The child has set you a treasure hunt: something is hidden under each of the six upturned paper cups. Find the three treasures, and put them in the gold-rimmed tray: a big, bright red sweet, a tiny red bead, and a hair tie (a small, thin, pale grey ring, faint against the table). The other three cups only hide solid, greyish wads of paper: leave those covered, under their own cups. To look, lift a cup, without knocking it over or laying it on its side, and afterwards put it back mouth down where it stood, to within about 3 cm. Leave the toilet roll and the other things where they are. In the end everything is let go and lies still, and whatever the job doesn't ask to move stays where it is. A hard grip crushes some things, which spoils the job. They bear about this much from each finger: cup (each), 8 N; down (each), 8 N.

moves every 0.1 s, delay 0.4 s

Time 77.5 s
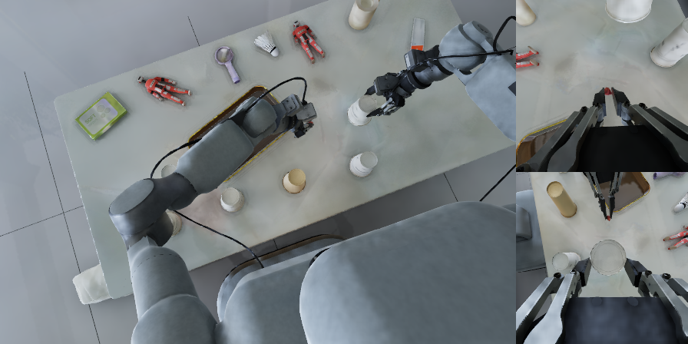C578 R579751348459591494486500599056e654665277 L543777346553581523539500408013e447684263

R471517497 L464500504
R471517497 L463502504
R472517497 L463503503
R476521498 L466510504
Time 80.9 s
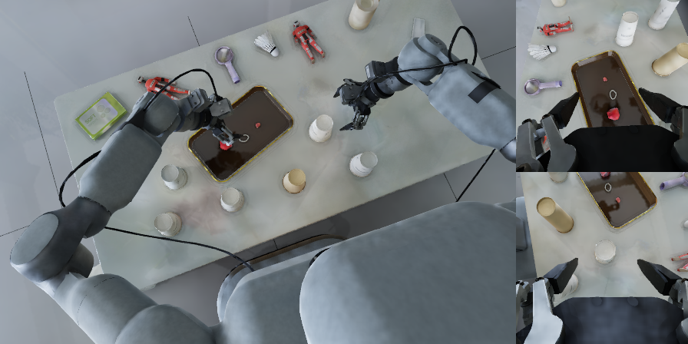C578 R561758346459591494486500599101e647672281 L490760342553582523539501408100e417668246

hold
hold
hold
hold
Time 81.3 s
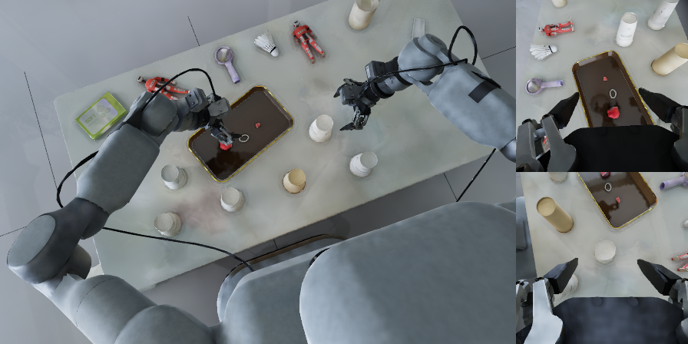C578 R561758346458591494486500599101e647672281 L490760342553582523539501408100e417668245

hold
hold
hold
hold
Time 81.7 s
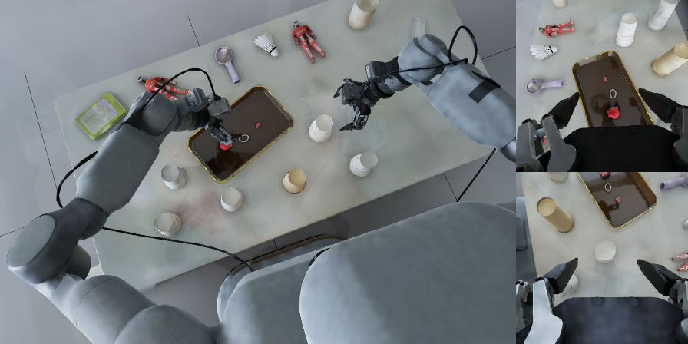C578 R561758346458591494486500599101e647672281 L490760342553582523539501408100e417668245

hold
hold
hold
hold
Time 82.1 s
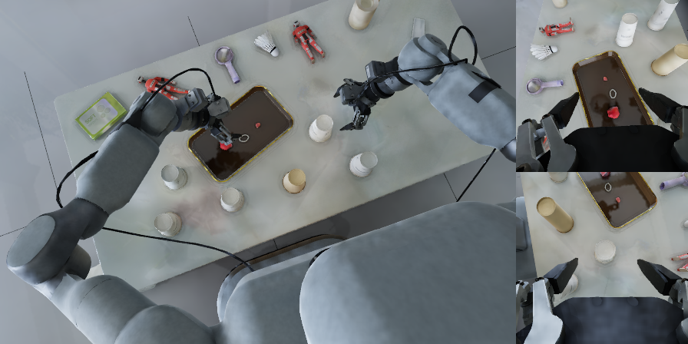C578 R561758346458591494486500599101e647672281 L490759342553582523539501408100e417668245

done
